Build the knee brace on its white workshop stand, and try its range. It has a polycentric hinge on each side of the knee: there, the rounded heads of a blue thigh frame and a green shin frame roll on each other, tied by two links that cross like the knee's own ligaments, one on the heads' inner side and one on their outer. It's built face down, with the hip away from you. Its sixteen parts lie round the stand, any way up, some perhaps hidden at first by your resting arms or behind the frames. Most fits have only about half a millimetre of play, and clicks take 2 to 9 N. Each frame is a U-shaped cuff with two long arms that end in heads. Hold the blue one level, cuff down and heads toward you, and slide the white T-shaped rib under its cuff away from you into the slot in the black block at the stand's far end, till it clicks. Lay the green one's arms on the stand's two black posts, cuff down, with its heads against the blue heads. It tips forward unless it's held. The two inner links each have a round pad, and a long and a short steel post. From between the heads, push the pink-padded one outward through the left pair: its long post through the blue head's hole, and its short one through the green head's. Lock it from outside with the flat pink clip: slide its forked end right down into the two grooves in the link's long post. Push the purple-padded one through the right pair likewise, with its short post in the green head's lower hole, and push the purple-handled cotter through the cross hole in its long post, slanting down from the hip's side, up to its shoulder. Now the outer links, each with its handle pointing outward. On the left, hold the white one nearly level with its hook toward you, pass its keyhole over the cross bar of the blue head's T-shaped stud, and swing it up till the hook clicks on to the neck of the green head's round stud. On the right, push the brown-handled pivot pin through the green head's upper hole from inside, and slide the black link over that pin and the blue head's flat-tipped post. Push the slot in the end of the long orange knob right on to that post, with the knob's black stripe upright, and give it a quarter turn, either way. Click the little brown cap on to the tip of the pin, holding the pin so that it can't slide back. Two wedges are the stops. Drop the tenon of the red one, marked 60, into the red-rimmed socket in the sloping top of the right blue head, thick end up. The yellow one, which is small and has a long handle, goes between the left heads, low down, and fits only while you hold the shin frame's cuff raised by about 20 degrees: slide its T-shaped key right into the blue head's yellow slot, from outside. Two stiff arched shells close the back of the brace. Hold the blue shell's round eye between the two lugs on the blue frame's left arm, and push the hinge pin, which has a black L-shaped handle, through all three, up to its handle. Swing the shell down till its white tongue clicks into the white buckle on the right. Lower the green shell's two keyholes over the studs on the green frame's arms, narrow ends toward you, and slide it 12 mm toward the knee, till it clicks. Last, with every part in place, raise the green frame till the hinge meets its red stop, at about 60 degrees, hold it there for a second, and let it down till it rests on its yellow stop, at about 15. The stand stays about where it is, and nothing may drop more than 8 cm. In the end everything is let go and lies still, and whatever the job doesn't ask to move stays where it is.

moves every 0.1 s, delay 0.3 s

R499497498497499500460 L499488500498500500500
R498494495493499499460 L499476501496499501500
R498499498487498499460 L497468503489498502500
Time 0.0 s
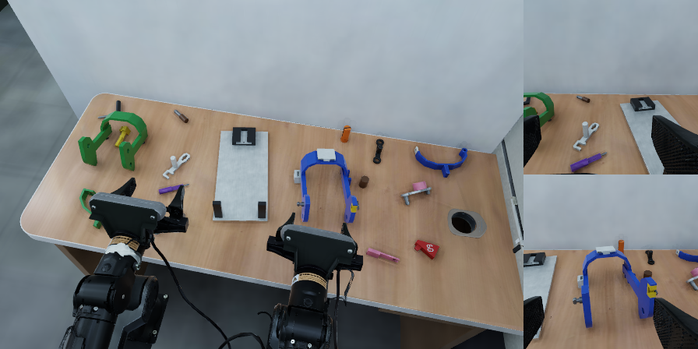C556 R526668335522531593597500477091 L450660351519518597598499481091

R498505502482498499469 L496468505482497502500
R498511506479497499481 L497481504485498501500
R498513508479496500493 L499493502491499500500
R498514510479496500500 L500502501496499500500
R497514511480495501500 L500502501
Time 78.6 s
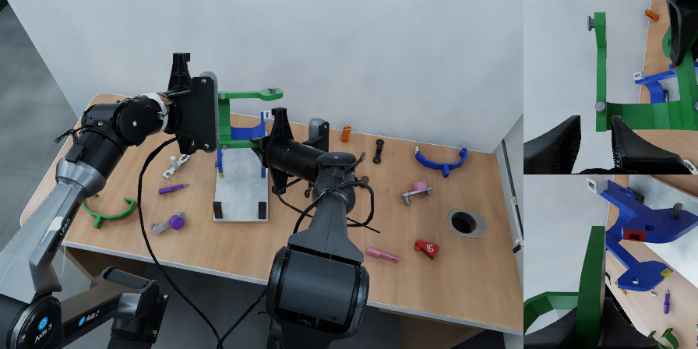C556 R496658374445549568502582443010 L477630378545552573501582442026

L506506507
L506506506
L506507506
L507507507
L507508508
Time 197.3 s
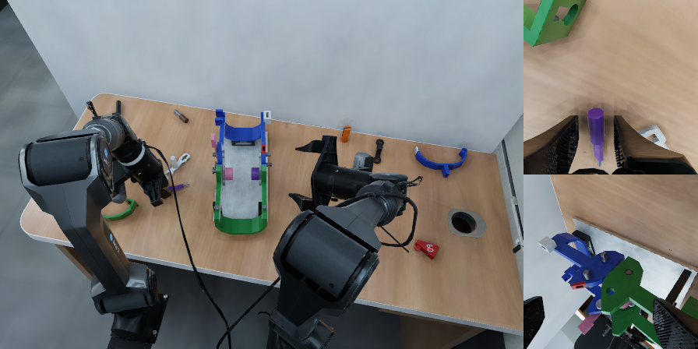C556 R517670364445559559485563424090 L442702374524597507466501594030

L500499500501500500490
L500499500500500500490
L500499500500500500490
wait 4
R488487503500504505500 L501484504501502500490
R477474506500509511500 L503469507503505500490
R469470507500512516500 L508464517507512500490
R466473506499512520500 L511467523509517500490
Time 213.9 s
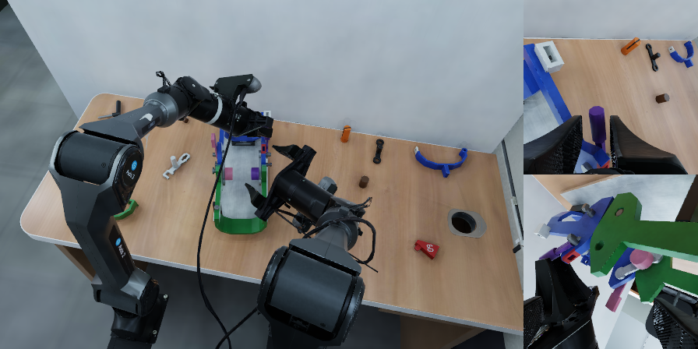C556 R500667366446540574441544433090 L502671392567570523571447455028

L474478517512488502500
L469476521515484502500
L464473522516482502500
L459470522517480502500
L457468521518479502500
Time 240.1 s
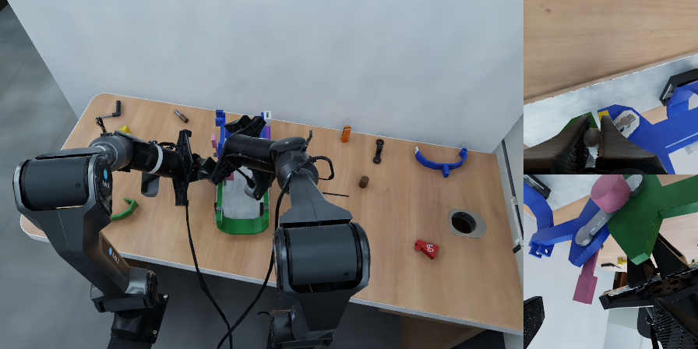C556 R475664377438555556443518420090 L470689376561574529499464593010

hold
hold
hold
hold
L499499500495499501490
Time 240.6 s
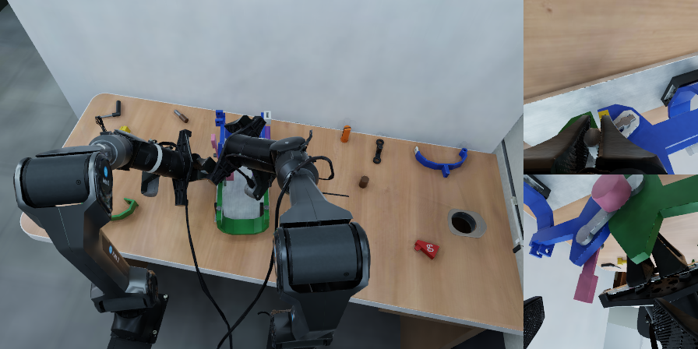C556 R475664377438555556443518420090 L470689376562574528499466594010

L499498500491499500490
L499497500488499500490
L499497500487500501490
L500497501487500501490
L500497501486500501490
L500497500486499500490
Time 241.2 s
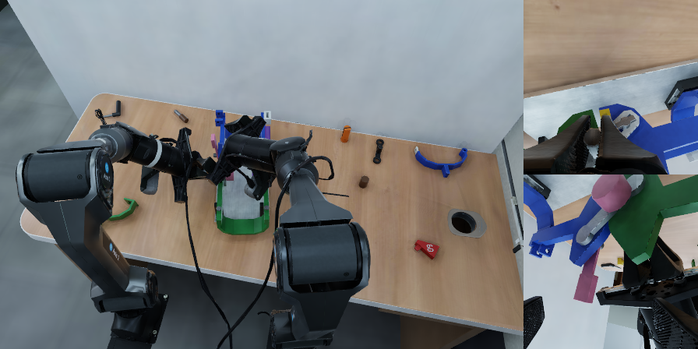C556 R475664377438555556443518420090 L469688376562576519499477597010

L500496501486499500490
L500497501491499500490
L500498500496499501490
hold
hold
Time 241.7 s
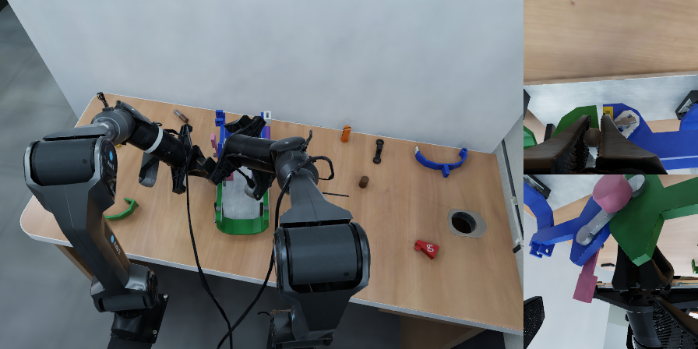C556 R475664377438555556443518420090 L469687376562578505499494600010

hold
L500499500500499500514
L500500500500499500510
L500500501500500500508
L500500502
hold
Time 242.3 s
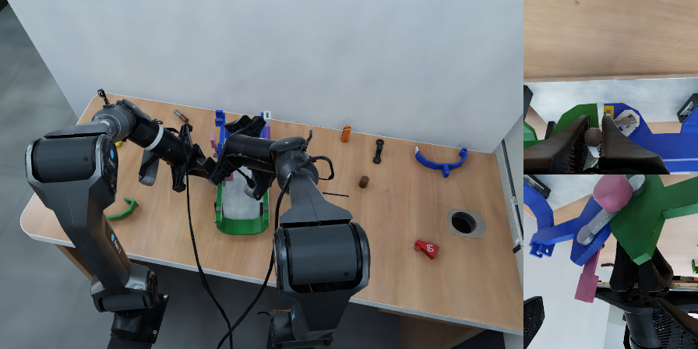C556 R475664377438555556443518420090 L469687376562579503499496600016

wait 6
L498498501500499500517
L496494501500499500517
L496492501500499500509
L496490499
L496489497
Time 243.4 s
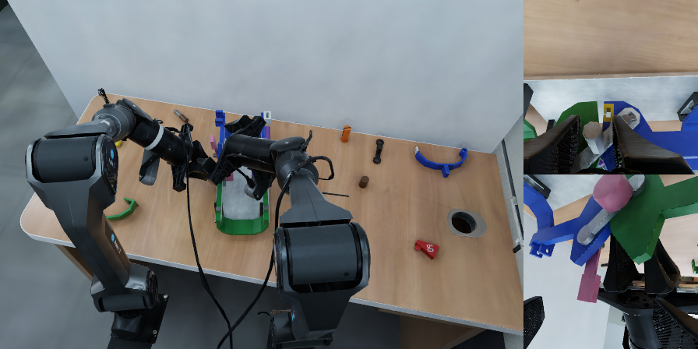C556 R475664377438555556443518420090 L470687376562578503499496600032

L496489497
L496489497
L496489497
L495489497
L495489497
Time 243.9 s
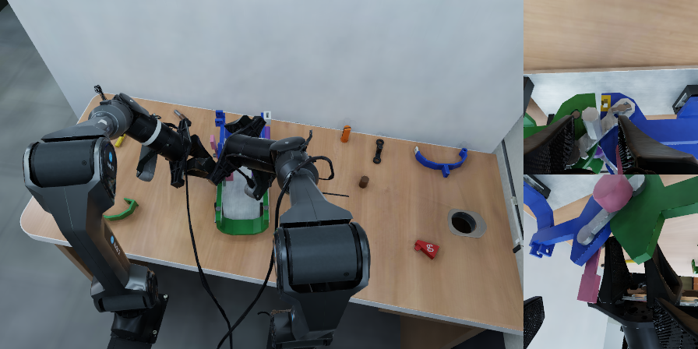C556 R475664377438555556443518420090 L469683377562579504499496600036

L494491497499501501500
L494492497
L493495497500502504500
L493498498500503505500
L492500499500503507500
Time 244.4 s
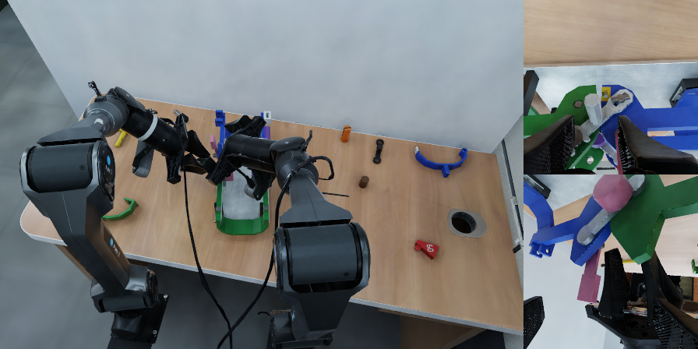C556 R475664377438555556443518420090 L468680377561579504500495600036

L492500499500503507500
L492501499500503507500
L492501500500503507500
L492500501500504507500
L492500501500504507500
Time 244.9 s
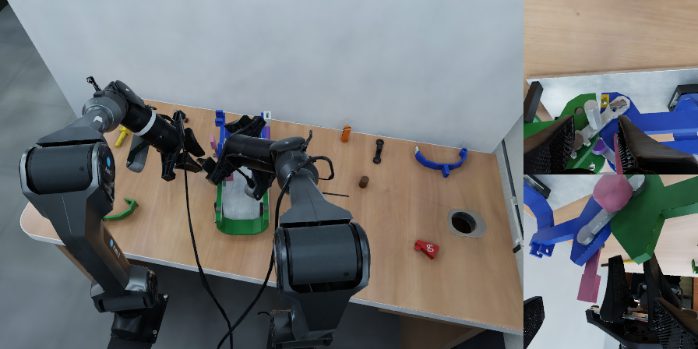C556 R475664377438555556443518420090 L464679377554584503504494600036

L492501500500503507500
L492502500500503507500
L491502501500503508500
L491501502501503508500
L490501503501502508500
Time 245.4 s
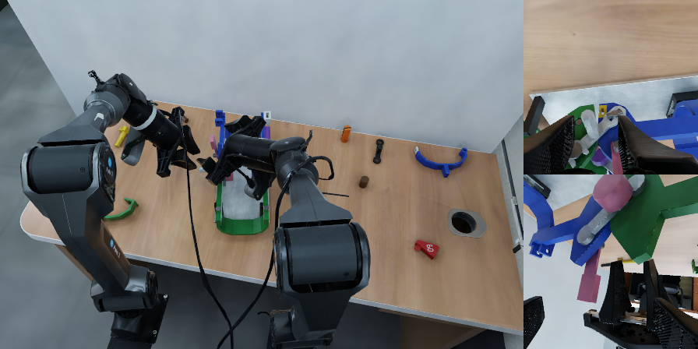C556 R475664377438555556443518420090 L461679379547588503508493599036

L490501503501502507500
L490501504501502507500
L491502505501502508500
L491504505501502508500
L491506505501503508500
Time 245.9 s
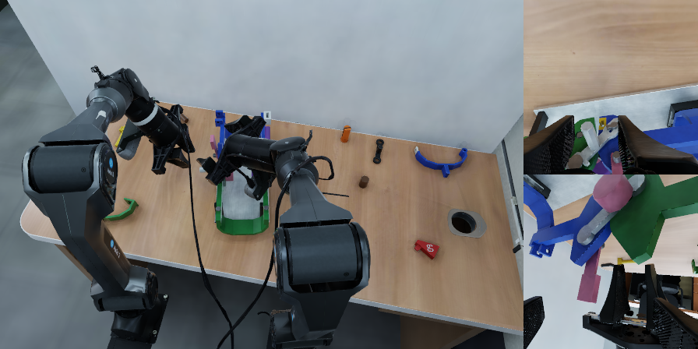C556 R475664377438555556443518420090 L458679380538592503513491599036

L491507505501503507500
L491508506501503507500
L490509507502503508500
L490509508502504508500
L487510511503505511500
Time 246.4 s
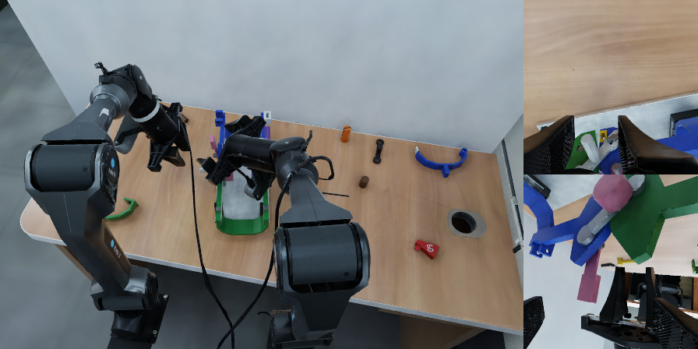C556 R475664377438555556443518420090 L455679381529596503519491598036

L485511514504507512500
L482511518506509516500
L480511522507511518500
L480509525508513519500
L480507527509513520500
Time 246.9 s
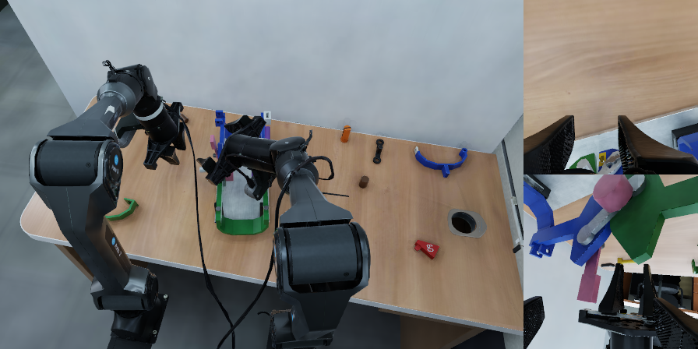C556 R475664377438555556443518420090 L451682384518598505526490596036

L482505529509514519500
L484503531509514519500
L487501532510515518500
L490499533510516518500
L493497534510516518500
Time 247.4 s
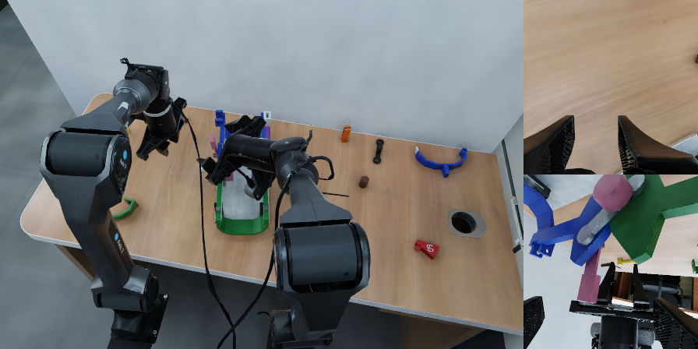C556 R475664377438555556443518420090 L444684394494599515546489588036

L496495535510516517500
L499496535510516516500
L501498536511517516500
L506504537512517515500
L510508539512518515500
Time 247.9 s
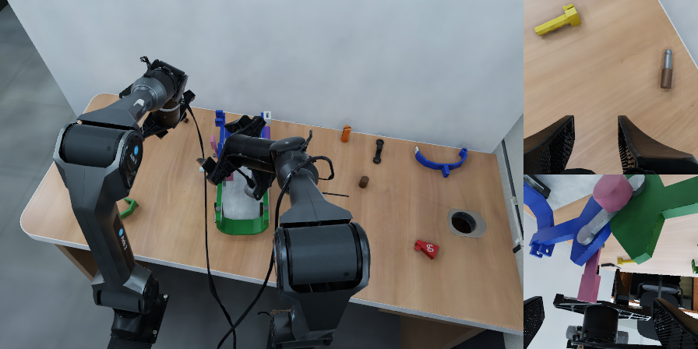C556 R475664377438555556443518420090 L441683406476592530566492574036

L515512535511518512500
L517513528508516510500
L516512521506514507500
L511510514504510505500
L506511509502506503500
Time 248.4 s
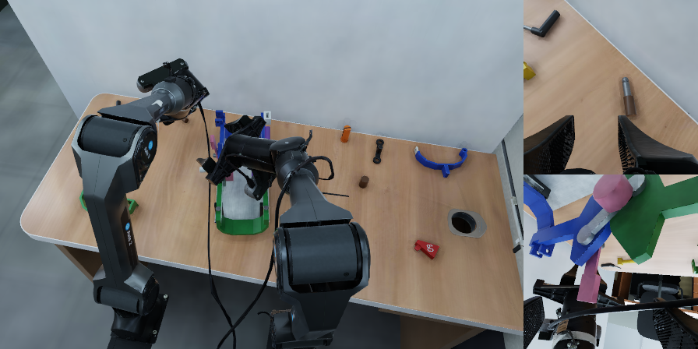C556 R475664377438555556443518420090 L445684421469580552584497554036

L503513507501504502500
L502515505
L501515504
L500514504
L500514504500502500500
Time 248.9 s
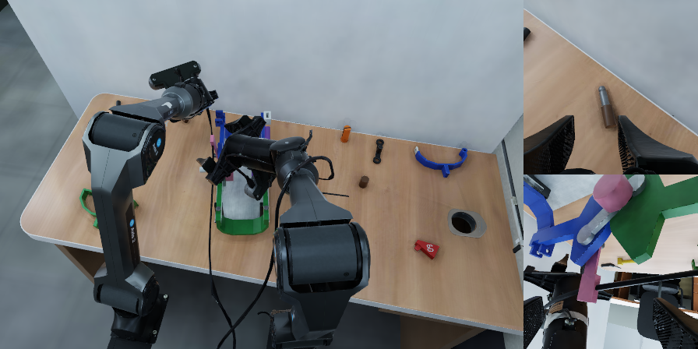C556 R475664377438555556443518420090 L448687426470576558589499546036

L499513504
L499511503
L498508501
L498507500
L497506499
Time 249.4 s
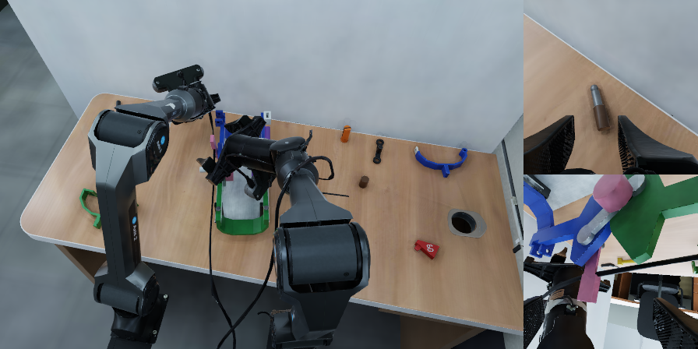C556 R475664377438555556443518420090 L449691427472576559589499545036

L498505499
L498505499
L498504500
L498503500
L498502500
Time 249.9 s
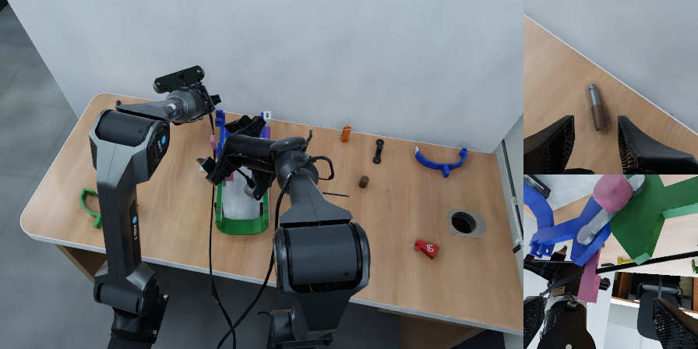C556 R475664377438555556443518420090 L449691428472576559590499544036

hold
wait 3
L499506503
L497511507
L496514510
L496511512
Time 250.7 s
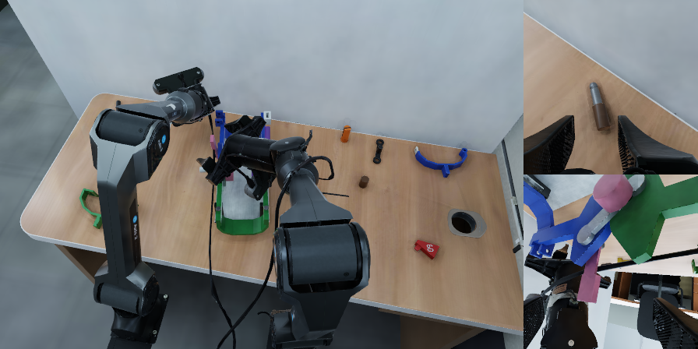C556 R475664377438555556443518420090 L449693428472576559590499544036

L497507512
L498502509
L499501508
L499501508
L499502509
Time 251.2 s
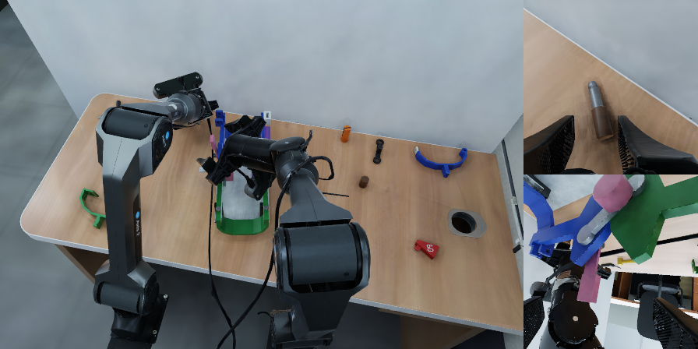C556 R475664377438555556443518420090 L447699430472577558590500544036

L498503509
L498502508
L499500506
L500497505
L501496504
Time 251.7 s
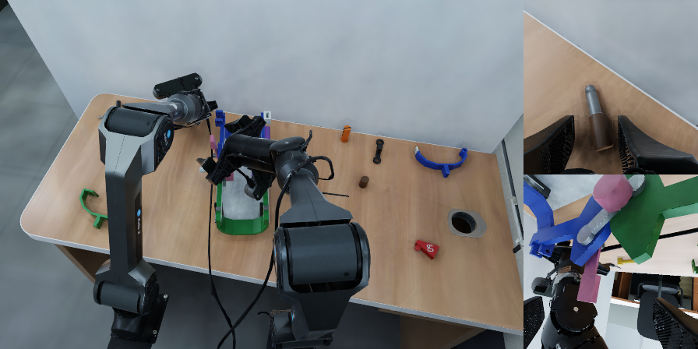C556 R475664377438555556443518420090 L446701432472577558590500544036

L501496504
L501496503
L500497503
L500498502
hold
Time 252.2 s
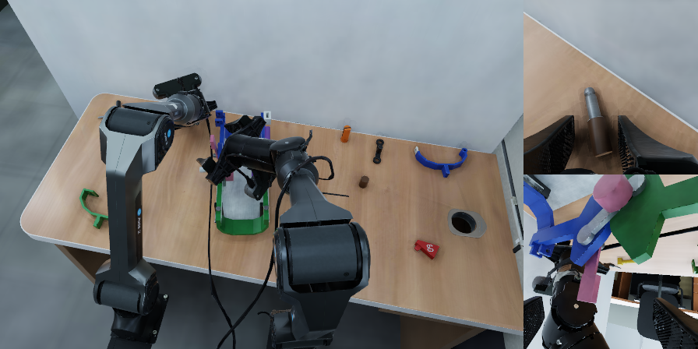C556 R475664377438555556443518420090 L446701433472576558590500544036

hold
hold
hold
L500500500500500501464
L500500500500500501464
L500500499500500501478
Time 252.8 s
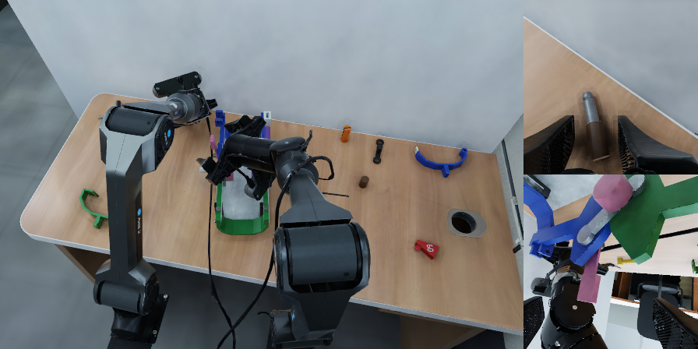C556 R475664377438555556443518420090 L446701433472576559590499544036

L500501499500500500488
L500501499500500500488
L500501499500500500488
hold
hold
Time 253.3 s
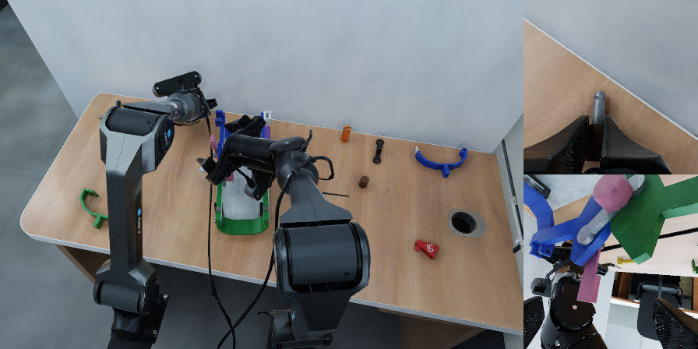C556 R475664377438555556443518420090 L446701434472576559590499544013

hold
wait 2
L502486498
L503472497
L499467485498503498490
L494465474496506496490
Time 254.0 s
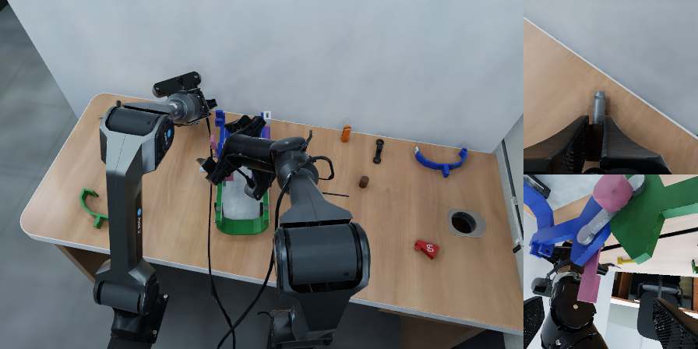C556 R475664377438555556443518420090 L446701434471576559590499544013

L491469468495507496490
L489470459495510494490
L492467453497513492490
L495462450502516491490
L497459449506517491490
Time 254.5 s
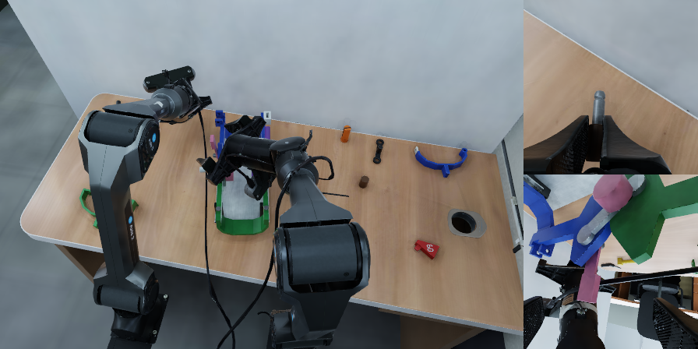C556 R475664377438555556443518420090 L444691425477580555592499539013

L501474457511516492490
L504489464514515493490
L496507475513508498490
L485517482511501503490
L478519488509496506490
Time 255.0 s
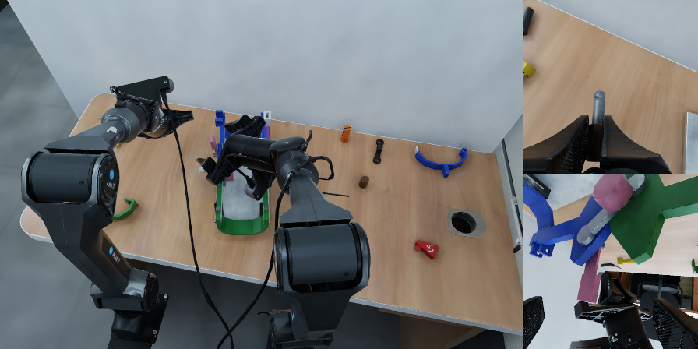C556 R475664377438555556443518420090 L441681401501580560597486518013

L473517487506496507490
L480508494505497506490
L490501499503497505490
L487504496501495507490
L481510490499493509490
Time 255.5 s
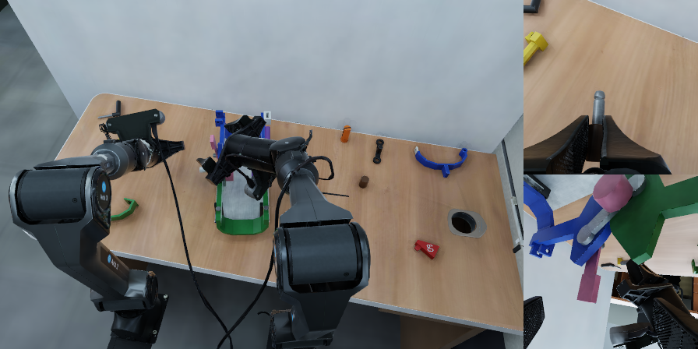C556 R475664377438555556443518420090 L435689393498576565598488517013

L481510489498493509490
L482513488497494508490
L485513490497495507490
L488513491498497506490
L489511494498497505490
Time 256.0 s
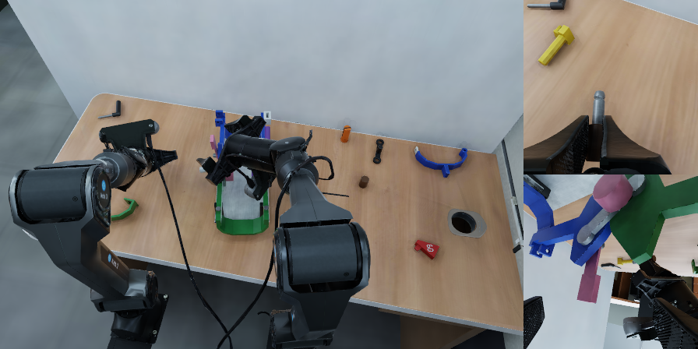C556 R475664377438555556443518420090 L429692390488575565597496523013

L493509497499498503490
L496508500
L498506501
L499505502
L499505502
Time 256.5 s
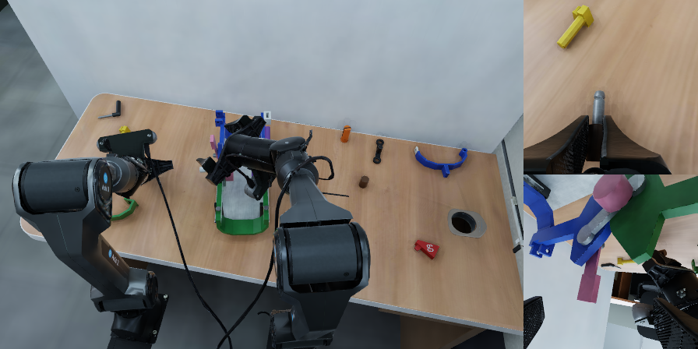C556 R475664377438555556443518420090 L425697386481576562596503526013

L500505502502500501490
L500505502
L501504502502501500490
L502503503
L501502502
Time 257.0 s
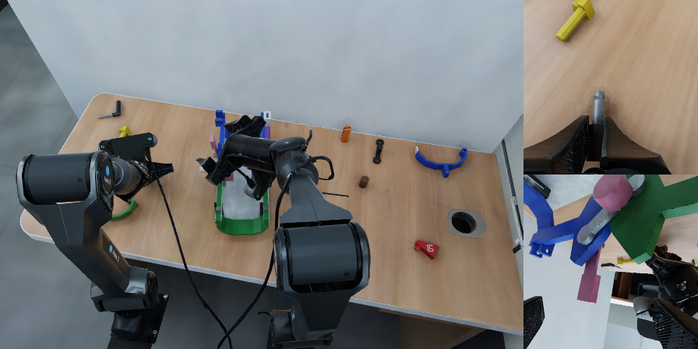C556 R475664377438555556443518420090 L425700386481576562596503527013

L499501502
hold
hold
hold
hold
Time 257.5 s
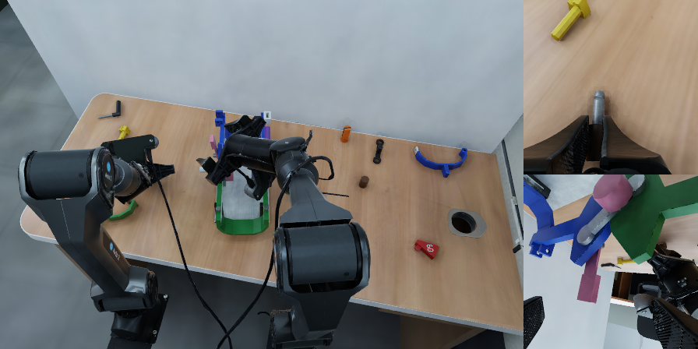C556 R475664377438555556443518420090 L426701387482575563597502526013

hold
hold
hold
hold
L501501499499500500518
